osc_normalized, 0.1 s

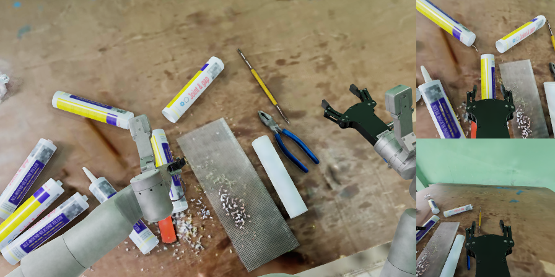R 463 -322 217, 92 28 -27, 29 -96 -1, 71. L 448 99 58, 49 -8 -87, 9 -99 14, 71. Camera 125 61 1048, 35 -8 -93, -23 -97 0

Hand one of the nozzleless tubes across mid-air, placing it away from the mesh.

[0.000, 0.000, 0.000, 0.000, 0.000, 0.000, -1.00, 0.003, -0.002, -0.039, 0.005, 0.000, 0.000, -1.00]
